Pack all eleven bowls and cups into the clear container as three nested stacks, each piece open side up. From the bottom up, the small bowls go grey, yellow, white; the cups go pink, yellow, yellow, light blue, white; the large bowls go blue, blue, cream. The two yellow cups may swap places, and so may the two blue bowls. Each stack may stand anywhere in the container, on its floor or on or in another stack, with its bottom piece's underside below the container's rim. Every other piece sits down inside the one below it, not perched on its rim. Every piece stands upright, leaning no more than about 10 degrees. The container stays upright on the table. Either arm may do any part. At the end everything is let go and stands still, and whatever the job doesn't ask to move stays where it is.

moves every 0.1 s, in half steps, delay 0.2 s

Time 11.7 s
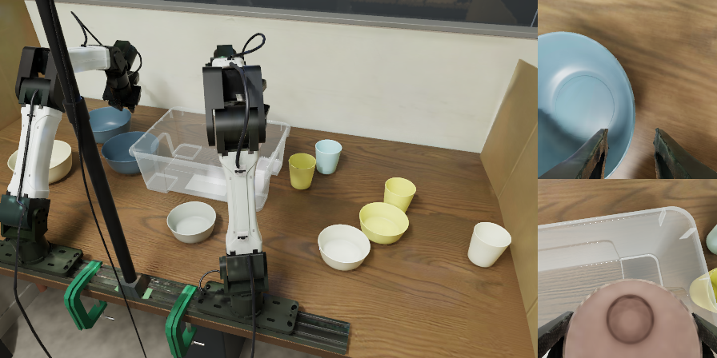C538 R489642486525581553591499459076 L386656538485587546599517501033

R486532501496492504490 L483502511502494502500
R488518501498494504490 L483502513502494502500
R490512499498494504490 L481502511502494502500
R490512499498494504490 L483502513502494502500
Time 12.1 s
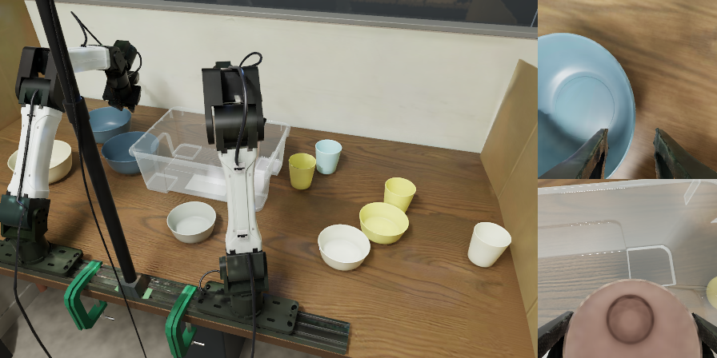C538 R488647487523582552592498461076 L386656539485587546599517501033

R490512499498494504490 L483502511502494502500
R492510500498496504490 L483502513502494502500
R492510500 L481502511502494502500
R492510500 L483502511502494502500
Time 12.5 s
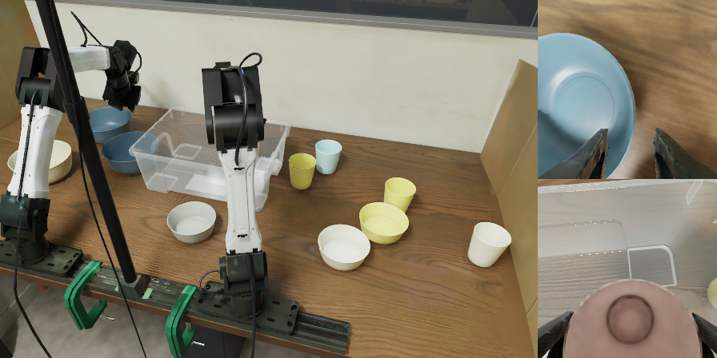C538 R488648487523582553592498462076 L386656539485587546599517501033

R492510500 L483502511502494502500
R492510500 L481502511502494502500
R492508500 L483502511502494502500
R494506500 L483502511502494502500
R496504500 L483502511502494502500
L483502511502494502500
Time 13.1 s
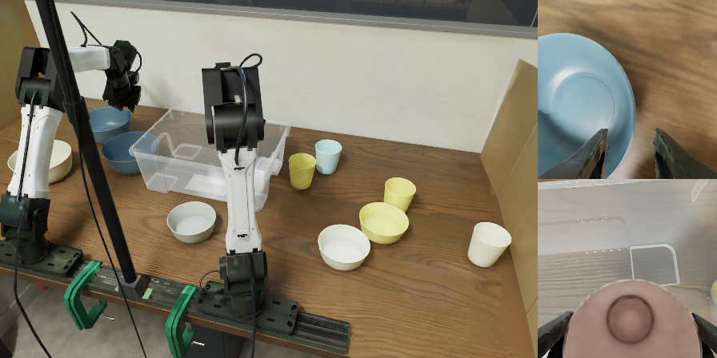C538 R487648487521583552593499463076 L386656539485587546599517501033

L483502511502494502500
L483500509502494502500
L490500507
L496498506
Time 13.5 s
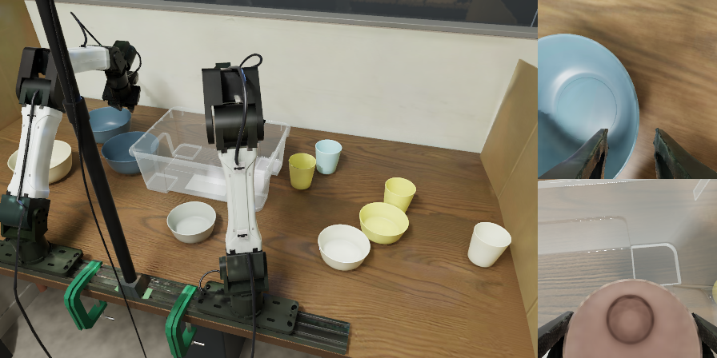C538 R487648487521583552593500463076 L385657539483587546598517503033

L498498504
hold
hold
R500512500 L500510508
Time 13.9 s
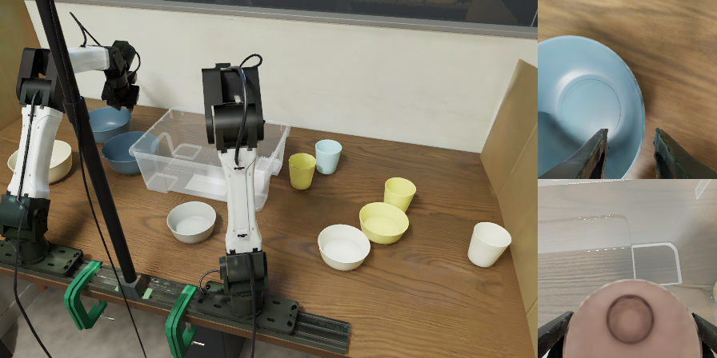C538 R486649487521583552593500463076 L384656540483587547598517504033

R500524500 L499520514
R500540498 L499536516
R500550498 L499544520
R500548498 L499542518
R500542496 L499540512
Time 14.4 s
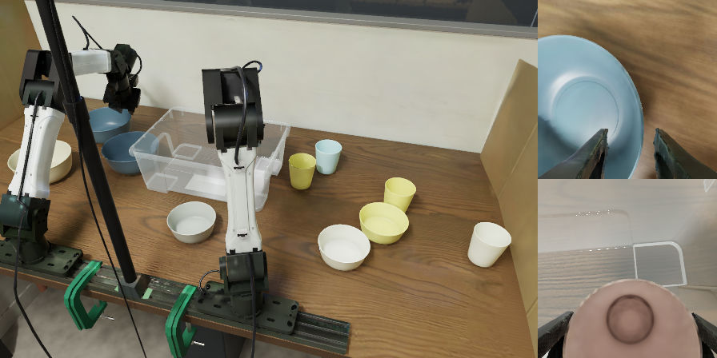C538 R486654487521582553593500463076 L384661542483587546598518504033

R500530498 L499528510
R502520498 L500522506
R502508500 L500516502
L498512500
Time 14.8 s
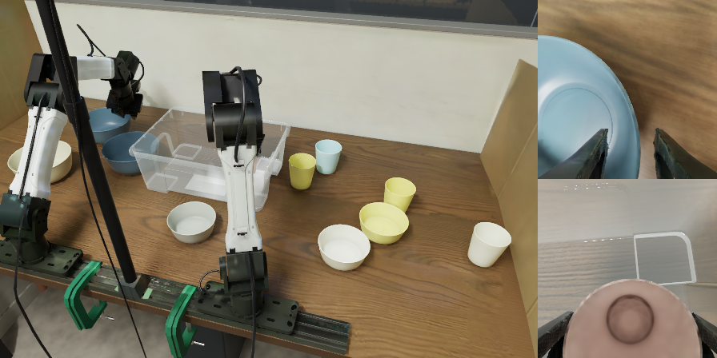C538 R486660487521583552593500463076 L384666544483587547598517504033

L500508500
L500506500
L498506500
L498506500
L498506500
L500506500
L500506500
L500506498
L500506498
L500506498
L500508498
L500508498
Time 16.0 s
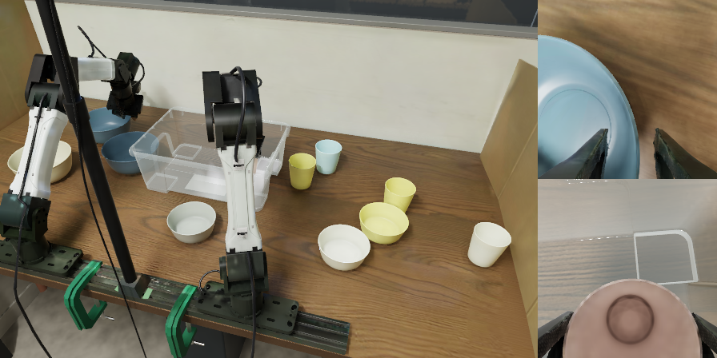C538 R486661487521583552593500463076 L384666544483586547598517504033

L500506498
L500508498
L500506498
L500506498
L500508498
L500506498
L500506498
L500506498
L500508498
L500506498
L500508498
R499472510508500500518 L498508496498500502466
R497446520516500503518 L498508496498500502466
R495430514514498503512 L500508496498500502490
R494414506514498503500 L500508496
R499374484512498501500 L504478506506502498500
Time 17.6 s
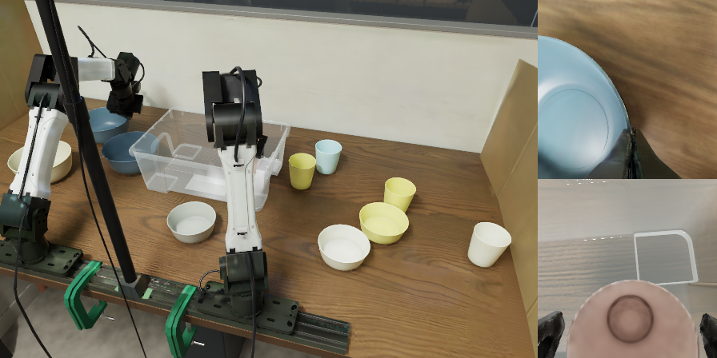C538 R486660487521583553593500464093 L384666544482586547598518505003

R502340470512496503500 L505446514512502497500
R538330460514502503500 L505432512512502499498
R577338454512508503500 L505416510512502499498
R621390445502516502500 L510374501512502499498
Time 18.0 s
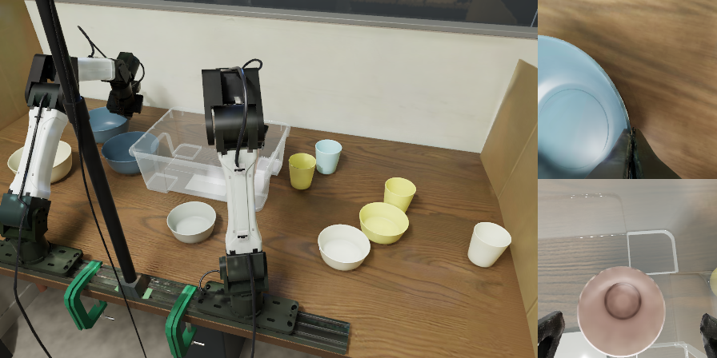C538 R487644481520584551594499465093 L384666545482586548598518505003

R647432444498520502500 L517336491512504499498
R653470444494520504500 L542310470514510497498
R653484446492520506500 L567298452518514495498
R653488450496518506500 L592318427516522497498
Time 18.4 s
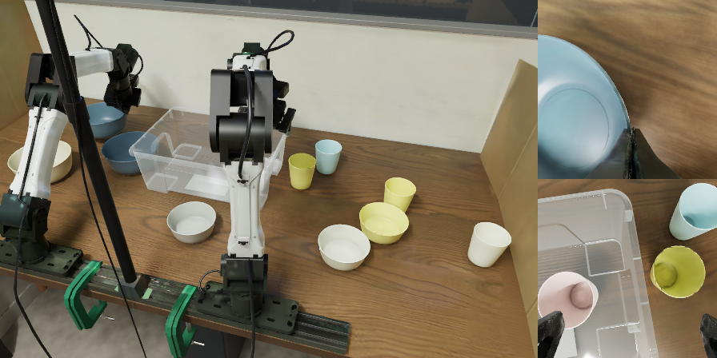C538 R511634472526586544588498452093 L383655541481588543598519504003

R653488458500518506500 L615348412512526497498
R652498462500516506500 L622384397506530498498
R652514466496514506500 L619416382500530500498
R650532464494512508500 L619432380500532500498
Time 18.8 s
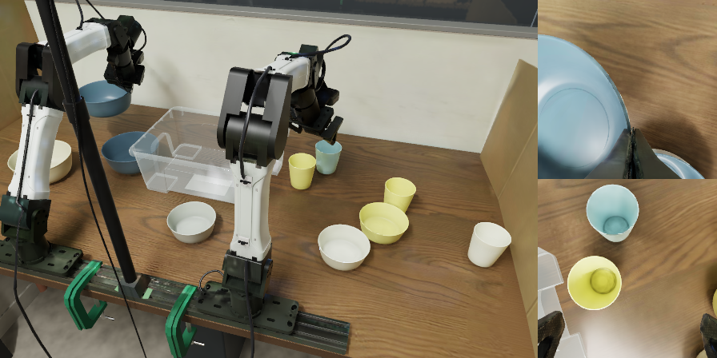C538 R539633463530588537579498439093 L399633530488587548598518492003

R650538464496512508500 L623432381502534498498
R642546462498512508500 L631438385506536498498
R634552459500512506500 L634444387506538498498
R608554466502510504500 L638466396504540498498
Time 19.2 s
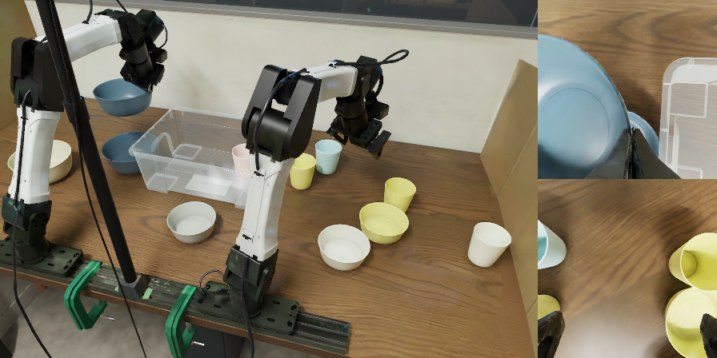C538 R566641456531591528571498430093 L421626512497588548595518473003

R586554469502508502500 L638484402504538498498
R555538481 L631514413504536498498
R537528488504502500500 L629542421504534498498
R518514493 L602584432500528502498
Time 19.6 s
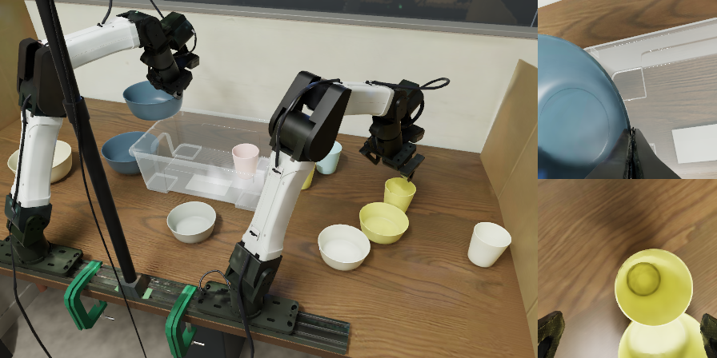C538 R582651449531592525566498425093 L446625497510587549586517453003

R506510496 L579616442498522504498
R500510496 L547624453496514508498
R500510496 L528616462496510508498
R500510496 L514582471498506506498
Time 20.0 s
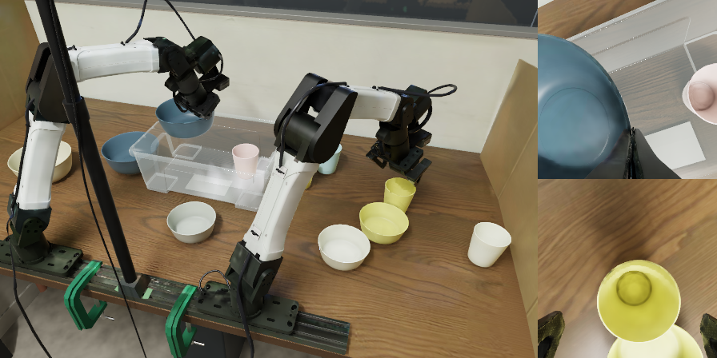C538 R585651449532591526566499425093 L462641489518586548579517441003

R500510496 L507556478500506504498
R498510494 L505530480
R498512496 L503516482
R496510496 L503510484
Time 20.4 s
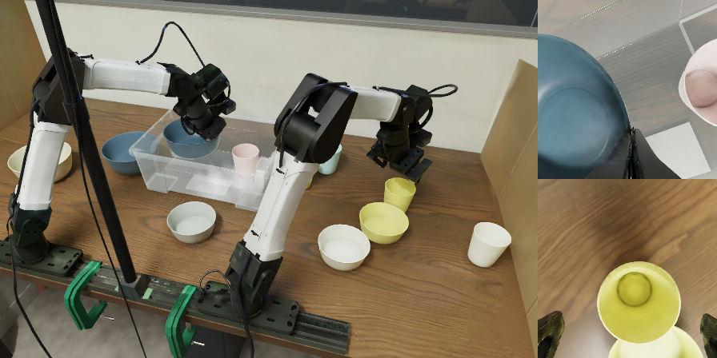C538 R585651449532591527566499425093 L464651487518586547578517440003

R496510496 L503508484
R498508496 L503508484
R498508496 L503508484
R498508496 L503508484
R498508496 L503508486
R496508496 L501504488
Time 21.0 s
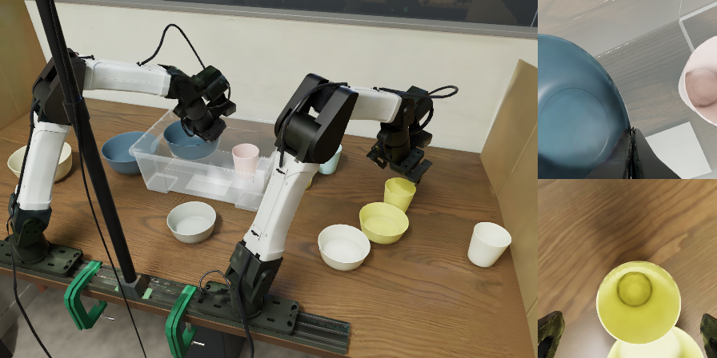C538 R585652449532591527566500425093 L464652487518586547578517440003

R498508496 L500498494
R498506498
R498504498 L500496498
R498504498 L500496498
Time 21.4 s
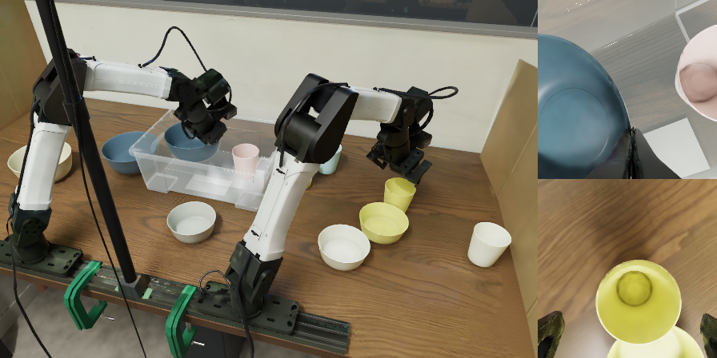C538 R585652449531591527566500425093 L464653486517587547577518439003

R498504498 L500496498
R498504498 L500496498
R498504498 L500496498
R498504498 L500496498
R498504498
hold
L498496498
L500496500
L500494500
L502492500
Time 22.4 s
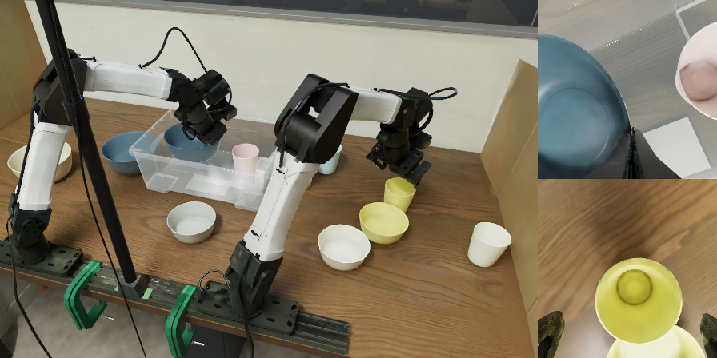C538 R585653449531591527566500425093 L464653485517587547577518439003

L500492500
L500492500
R506502496 L504504498
R512504493500504500500 L508514496
R516512495 L508532494
R516518497 L506546494
R514530503 L500552496
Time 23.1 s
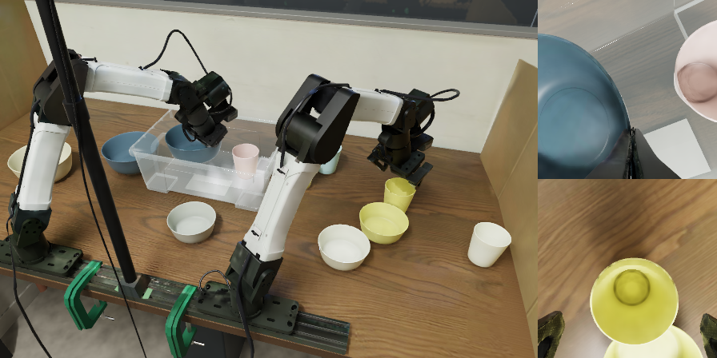C538 R586654448531591527565500424093 L465655485518586548577518438003

R510540505 L496554496
R506546504 L494544500
R502548504 L494534502
R500536506 L496524504
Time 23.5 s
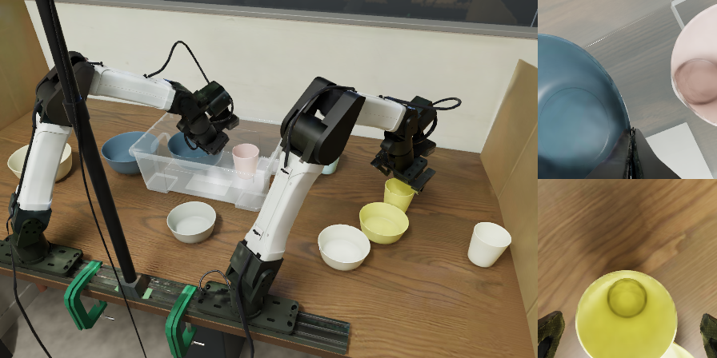C538 R588660448532591527564500423093 L465661485518586548576518438003

R498526508 L496518504
R498512508 L496516502
R496504506 L496514502
R496500506 L496514502
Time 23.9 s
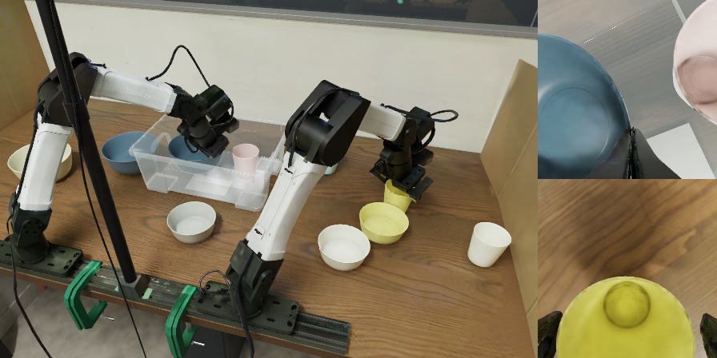C538 R589665449532591526564500423093 L465662485518586548576518438003

R496500506 L496514502
R496498506 L496514502
R496498506 L496514502
R496498506 L498512502
R496498506 L498508500
R496498506
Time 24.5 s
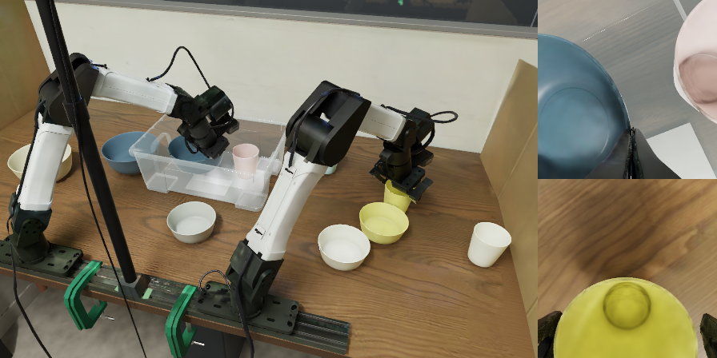C538 R589665449532591526564500423093 L465664484518586547576518438003

R496498506
R498498506
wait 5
R500498502500500500469 L510476505502500494521
R500498502500500500469 L517448511507500488521
R508478508504500496486 L516432505507500488514
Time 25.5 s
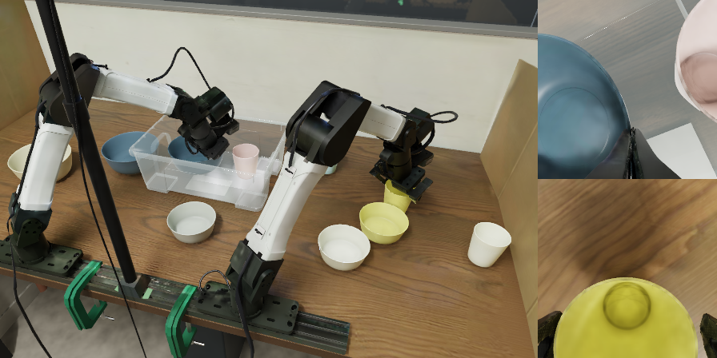C538 R589665449531591526564500423076 L465664485518586548576518438009

R513458515506500492486 L514416497507502488500
R513442517506500492486 L503372486505504488500
R513426519506500492490 L493330480507504484500
R505390526508498492490 L459310486505498478500
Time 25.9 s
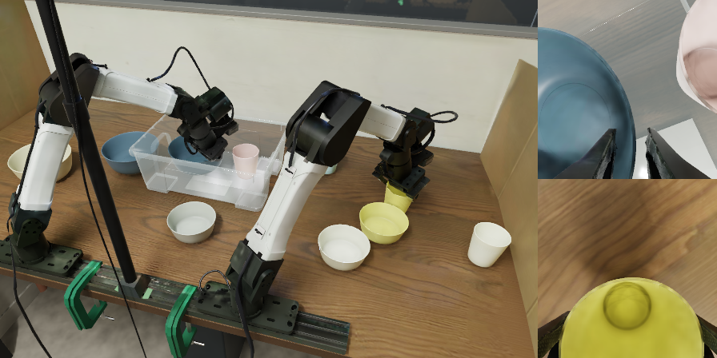C538 R589664449531591526564500423076 L463662483514588545576520438023

R492360532509494490490 L422318492499494476500
R458338542511490489490 L384366502489486477500
R427328544511484489490 L357410518483478481500
R395336542511480489490 L343458519477474483500
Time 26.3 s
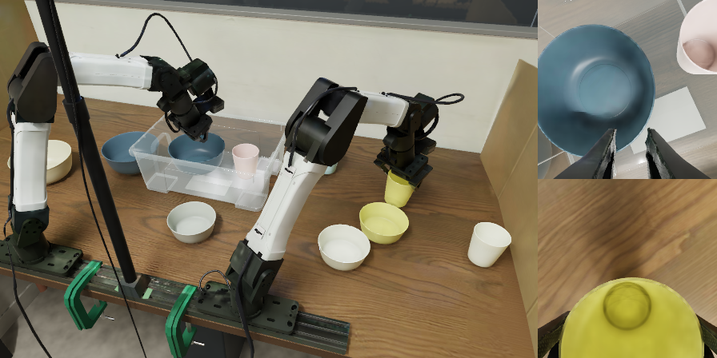C538 R586653451528593525566500425076 L451639480517588544580514441023

R384346540513478489490 L341486517475474485500
R370370535511476491490 L345498521477472479500
R364388534508474492490 L350498526479472475500
R360398538508472492490 L356508530483470473500
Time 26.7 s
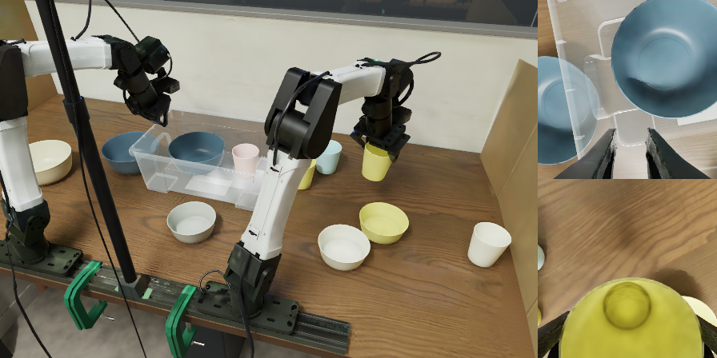C538 R566637457523593528576501434076 L421638487512593536591504460023

R356404540508470492490 L362518532487472473500
R355410544513468491490 L374534533491474473500
R355412548515468491490 L384546538495474474500
R355424548514466493490 L410556531495480480500
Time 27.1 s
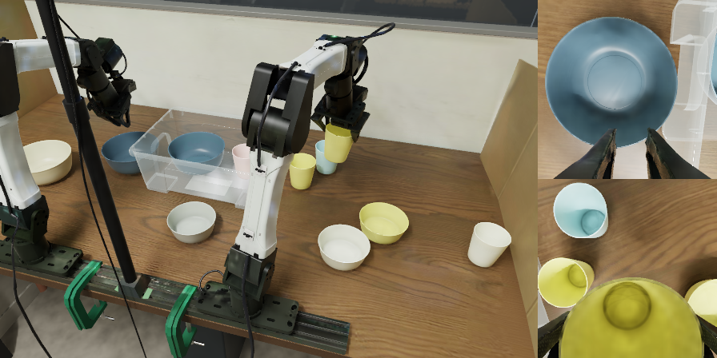C538 R540629465516594530587501451076 L394644494514594531598492483023

R355434550514466493490 L431564522493486484500
R357454552514466495490 L459544514497494488500
R359470554512468495490 L475528509501498490500
R371500555510470497490 L492508506502502492500
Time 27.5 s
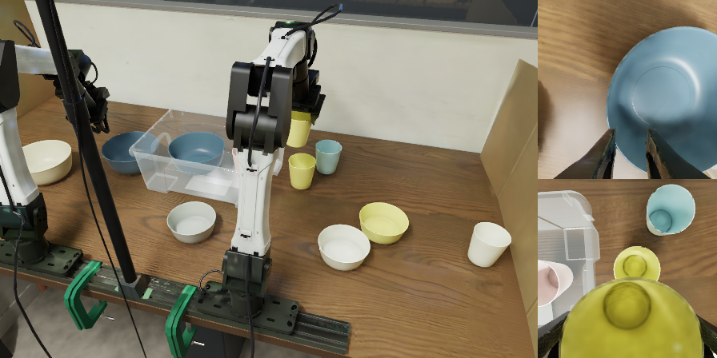C538 R514624474510593535596501472076 L379654499515594530599485497023

R381526559508474496490 L500500502500504492500
R407546547504480498490 L502496500500504494500
R428552532500486498490 L502494500502504494500
R455544518498492498490 L502492502502504494500
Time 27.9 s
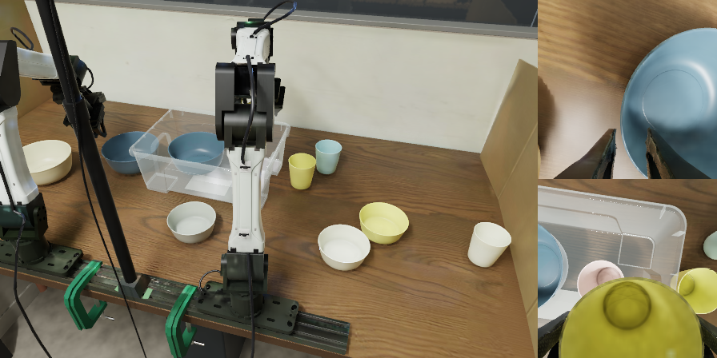C538 R492628483503591541599501490076 L378656500516594531599484498023

R471534510500494498490 L502492500502504494500
R486520505 L502492502502502494500
R494508500 L502492502502502494500
R496502498 L502492502502502494500
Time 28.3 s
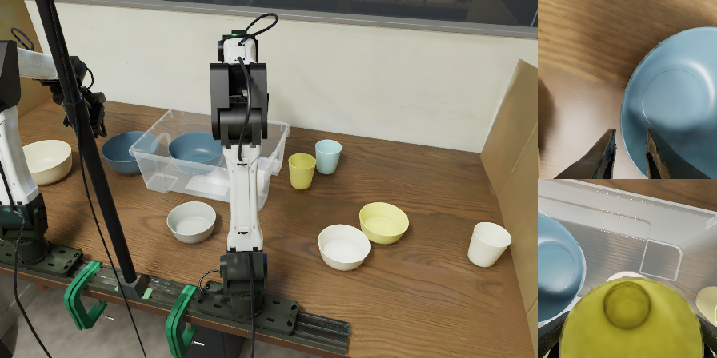C538 R486634486501591541600501494076 L378657500516594530599484498023

L502492502502502494500
L502492502502502494500
L502492502
L502492500
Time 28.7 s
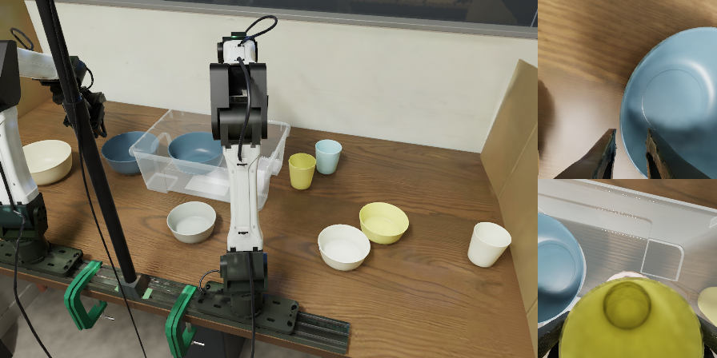C538 R486634486501591541600501494076 L378656500517594531598483498023

L500494502
L500494502
R502494500 L500494502
R500494500 L500494502
